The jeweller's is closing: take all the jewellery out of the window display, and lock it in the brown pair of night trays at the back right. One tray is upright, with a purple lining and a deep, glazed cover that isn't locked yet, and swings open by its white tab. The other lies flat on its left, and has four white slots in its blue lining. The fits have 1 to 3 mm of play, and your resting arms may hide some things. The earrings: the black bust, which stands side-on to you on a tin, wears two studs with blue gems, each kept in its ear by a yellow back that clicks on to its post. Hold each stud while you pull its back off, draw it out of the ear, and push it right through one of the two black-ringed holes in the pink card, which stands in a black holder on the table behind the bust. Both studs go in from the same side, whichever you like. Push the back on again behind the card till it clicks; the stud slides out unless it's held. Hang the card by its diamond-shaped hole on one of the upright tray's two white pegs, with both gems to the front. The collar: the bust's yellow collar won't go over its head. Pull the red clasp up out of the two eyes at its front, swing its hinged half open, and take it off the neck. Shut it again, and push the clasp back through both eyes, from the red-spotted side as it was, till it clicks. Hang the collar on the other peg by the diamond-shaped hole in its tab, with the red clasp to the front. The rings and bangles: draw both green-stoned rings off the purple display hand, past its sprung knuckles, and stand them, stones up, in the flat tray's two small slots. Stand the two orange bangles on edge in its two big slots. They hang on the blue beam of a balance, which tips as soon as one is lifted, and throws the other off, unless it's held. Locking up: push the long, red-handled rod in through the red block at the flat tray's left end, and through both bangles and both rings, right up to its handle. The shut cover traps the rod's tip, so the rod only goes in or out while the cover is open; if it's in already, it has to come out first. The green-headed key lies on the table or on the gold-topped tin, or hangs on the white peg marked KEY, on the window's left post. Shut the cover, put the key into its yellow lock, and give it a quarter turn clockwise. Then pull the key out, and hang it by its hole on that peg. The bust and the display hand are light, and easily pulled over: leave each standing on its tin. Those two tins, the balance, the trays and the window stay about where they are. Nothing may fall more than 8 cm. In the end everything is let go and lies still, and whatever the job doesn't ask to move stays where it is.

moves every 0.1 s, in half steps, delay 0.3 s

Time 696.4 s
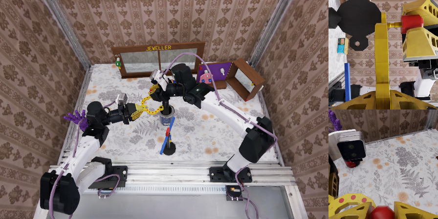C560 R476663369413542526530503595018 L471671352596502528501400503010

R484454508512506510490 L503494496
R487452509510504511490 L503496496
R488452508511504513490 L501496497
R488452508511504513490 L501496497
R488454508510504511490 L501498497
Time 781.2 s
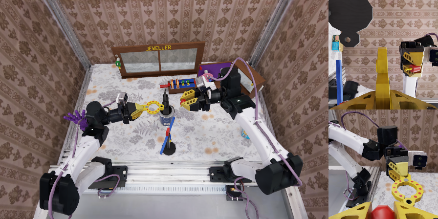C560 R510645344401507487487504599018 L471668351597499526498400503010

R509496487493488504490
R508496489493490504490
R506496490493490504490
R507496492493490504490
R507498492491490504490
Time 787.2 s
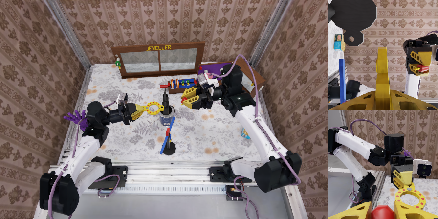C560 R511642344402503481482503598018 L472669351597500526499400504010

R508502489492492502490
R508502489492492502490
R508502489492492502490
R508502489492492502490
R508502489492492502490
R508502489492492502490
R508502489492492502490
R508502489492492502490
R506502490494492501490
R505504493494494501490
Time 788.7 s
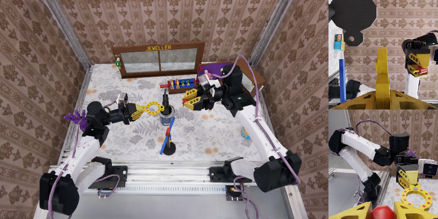C560 R512642342402502478478506597018 L472669351597500526499400504010

hold
hold
hold
hold
R500496500
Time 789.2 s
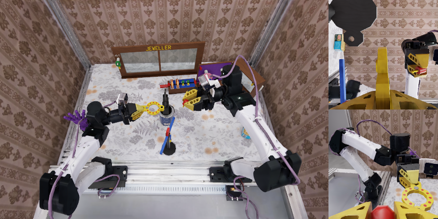C560 R512643342403502478478507597018 L472669351597500526499400504010

R500496500
hold
hold
hold
hold
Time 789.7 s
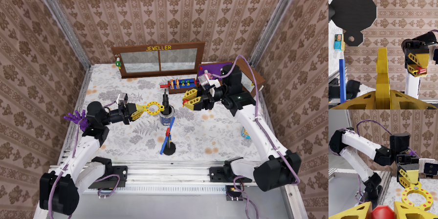C560 R512643342403502477478506597018 L472669351597500526499400504010

R497500499
R495502498
R489504501501504497490
R486508503503506496490
R483512506505508496490
R479514508505510493490
R479516508505512493490
R480518510505512493490
R478518511505512491490
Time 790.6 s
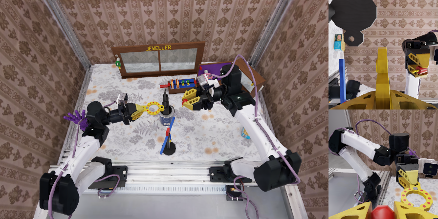C560 R511643342402503478478506597018 L472669351597500526499400504010

R478518511505514491490
R479518512505514491490
R479518512505514491490
R481518511505514491490
R481518511505514491490
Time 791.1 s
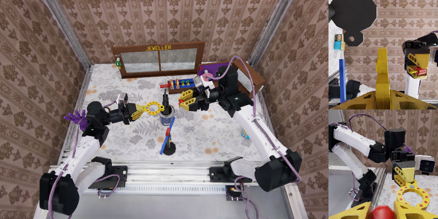C560 R507645343402507482483505598018 L472669351597500526499400504010

R481518511505514491490
R481518511506514490490
R481518511506514490490
R481518511506514490490
R482516513507516492490
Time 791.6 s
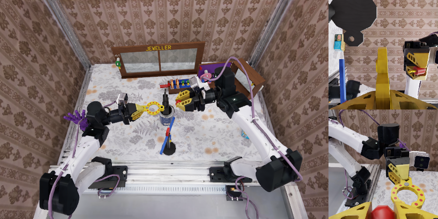C560 R504647344401511487488504599018 L472669351597500526499400504010

R482514513507516492490
R482516513507516492490
R482514513507516492490
R482514513507516492490
R482514513509516491490
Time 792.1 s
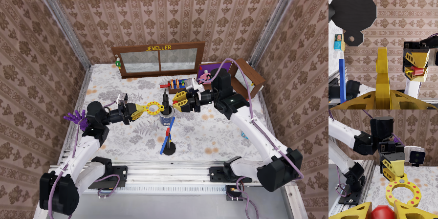C560 R502649345402515492492502600018 L472669351597500526499400504010

R482514513509516491490
R482514513509516491490
R482514513509518491490
R485514514509518491490
R485514514509518491490
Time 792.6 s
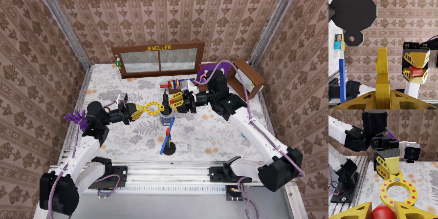C560 R499651346402520498498500600018 L472669351597500526499400504010

R486514516509520491490
R485512514509520491490
R485512514509520491490
R486512516509522491490
R486512516509522491490
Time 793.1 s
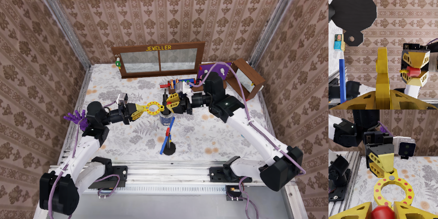C560 R495654347404526506505497600018 L472669351597500526499400504010

R488510517511524490490
R488510517511524490490
R488508517511526490490
R488506517512528492490
R489504519515532490490
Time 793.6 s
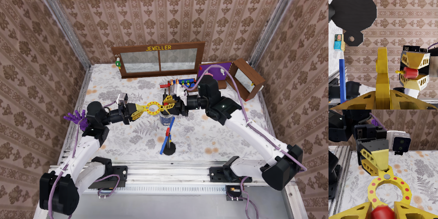C560 R492656348406531513512493599018 L472669351597500526499400504010

R490504521517538489490
R493502521519540489490
R495500522522544489490
R501496524518540491490
R505494524515536495490
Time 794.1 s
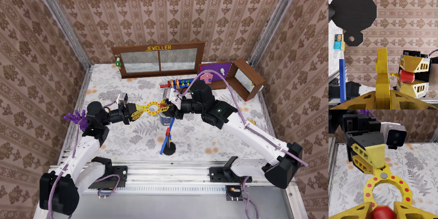C560 R488659347411537525521485597018 L472669351597500526499400504010

R511490526511528499490
R509486522508522503490
R506484517507516505490
R503484512505512506490
R503484510505510506490
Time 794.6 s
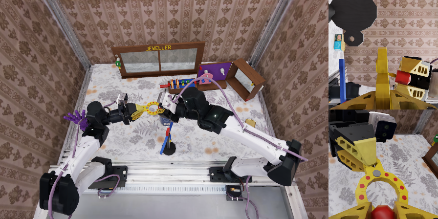C560 R487661348418541540532476591018 L472669351597500526499400504010

R502484508505510506490
R502484508505510506490
R502484508505510506490
R502484508505510506490
R502484508505510506490
R501484506505508506490
R501484506505508506490
R501484506504506507490
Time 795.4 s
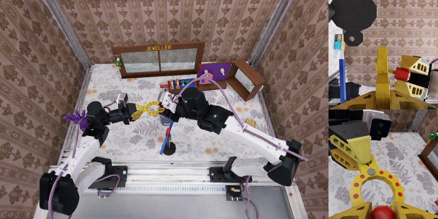C560 R488661349420542543535475590018 L472669351597500526499400504010

R501484506504506507490
R500484504504506507490
R500484504505506506490
R501484506505506506490
R501484506505506506490
R500484504505506506490
R500484504505506506490
R501484506505506506490
R500484504504504507490
R500484504504504507490
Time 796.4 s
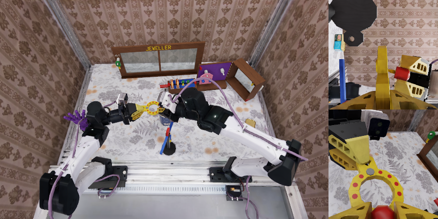C560 R488661350420542544536475590018 L472669351597500526499400504010

R500484504504504507490
R500484504504504507490
R504480507503500510490
R506478508502496513490
R504474505499490516490
R504472503498484519490
R497474495499484516490
R495478489502486513490
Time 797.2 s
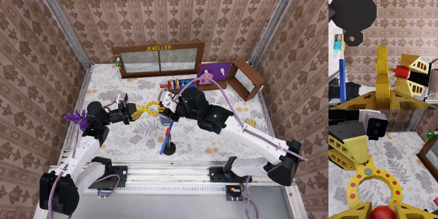C560 R488661351420541544537476590018 L472669351597500526499400504010

R494482487503490510490
R496484491504494507490
R496486493504496507490
R497486495504496507490
R497486495504496507490
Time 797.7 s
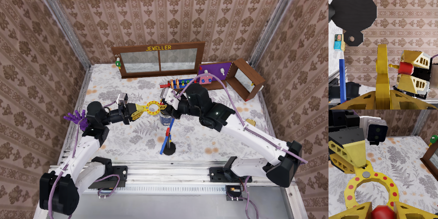C560 R489659351417539539534479592018 L472669351597500526499400504010

R498486496504496507490
R497486495504496507490
R497486495504496507490
R497486495504496507490
R497486495504496507490
R499486494504496507490
R500488496503496505490
R500494496
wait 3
